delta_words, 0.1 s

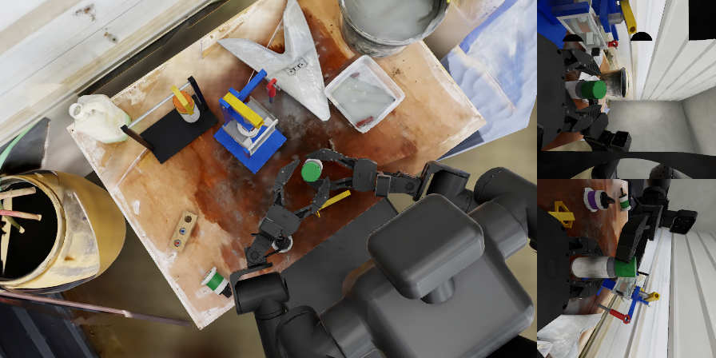R 102 1088 166, -96 23 15, 9 -26 96, 50. L 106 1012 150, 52 5 85, 85 1 -52, 75. Camera 1210, 0 99 12, 100 0 0

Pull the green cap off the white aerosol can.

R right 0 tipaway 0 close 42 L left 1 away 1 close 40
